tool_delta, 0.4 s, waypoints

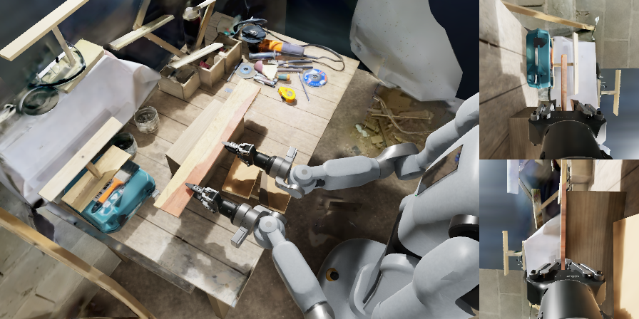R -62 993 699, -88 0 48, 0 100 0, 10. L -173 993 526, -87 0 50, 0 -100 1, 34. Camera 1130, -1 84 54, 100 1 0

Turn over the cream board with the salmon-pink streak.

R500486500500500500490 L505501432500500499501
